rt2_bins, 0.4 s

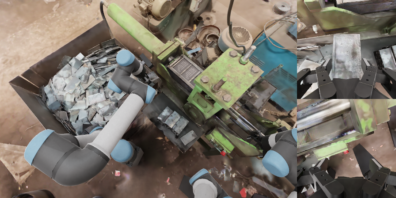R 328 -303 304, -3 0 -100, -65 -76 2, 85. L 441 374 286, 29 -23 -93, -48 -88 6, 59. Camera 22 142 1153, 32 17 -93, 46 -89 -1

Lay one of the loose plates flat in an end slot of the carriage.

0 128 128 128 128 128 128 0 195 72 134 120 132 148 108
